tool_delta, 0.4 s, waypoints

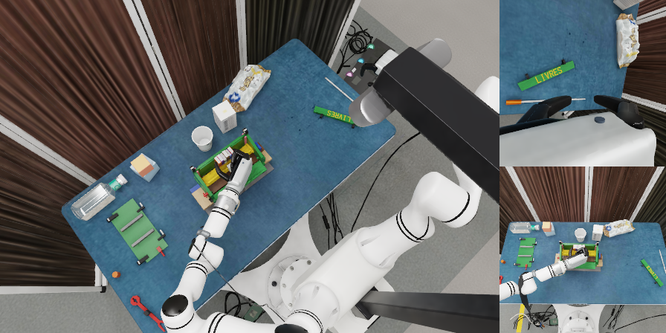R 364 923 614, -50 85 16, -67 -49 56, 29, tips -9 75 129, -9 126 135, -15 88 81, -33 87 76, -52 92 73. L -77 1027 391, -59 34 73, 78 0 62, 63, tips -7 58 139, -7 140 147, 6 89 89, 23 90 84, 42 97 82. Camera 1201, 0 94 33, 100 0 0

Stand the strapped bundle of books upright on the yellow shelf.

R500501500500500500506t500501500i500499500 L498501497498501499453t500500500i500501500m500500500l500500500
